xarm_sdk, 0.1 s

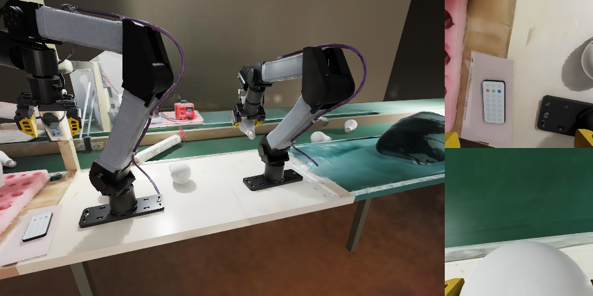R 230 -236 137, 55 -10 -83, -18 -98 0, 66. L 88 362 210, 15 14 -98, 18 -98 -11, 63. Camera -526 150 366, 87 -33 -37, -35 -94 0
right.set_servo_cartesian([229.7, -236.2, 137.1, -179.8, -34.1, -10.4])
right.set_gripper_position(600)
left.set_servo_cartesian([87.7, 362.0, 209.7, -173.6, -10.0, 9.1])
left.set_gripper_position(580)

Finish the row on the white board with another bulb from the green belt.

right.set_servo_cartesian([204.7, -222.8, 123.4, -181.7, -30.7, -14.0])
right.set_gripper_position(555)
left.set_servo_cartesian([87.6, 361.8, 210.0, -173.5, -10.0, 9.1])
left.set_gripper_position(585)
